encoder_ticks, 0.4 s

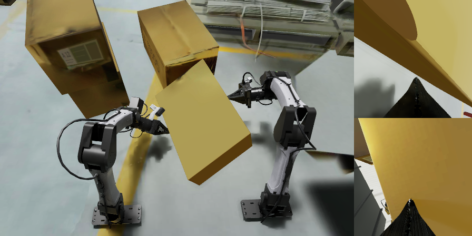R joints -7 126 112 -85 -77 6, 427 -192 229, 9 97 -22, -27 -19 -94, 0. L joints -11 111 71 -38 59 15, 338 94 105, -7 -86 -51, -53 -40 75, 0. Camera -140 49 940, 55 0 -83, -4 -100 -2
1971,3479,3324,1084,1176,2113,0,1917,3308,2857,1620,2715,2223,0

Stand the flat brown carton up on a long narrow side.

2066,3454,3370,1046,1183,2127,0,1962,3167,2954,1407,2591,2208,0
